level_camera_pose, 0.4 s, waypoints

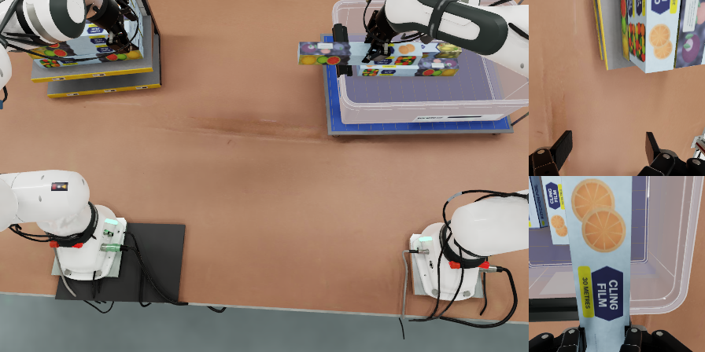R 278 847 649, -24 97 0, 1 0 -100, 37. L -349 829 697, 26 93 26, -3 -26 96, 80. Camera 1142, 0 94 33, 100 0 0
R570712412476597500501500400037 L413707424526593526497474596080

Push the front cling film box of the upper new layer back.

R532713411475597500497500400000 L454702417526596509500491600080
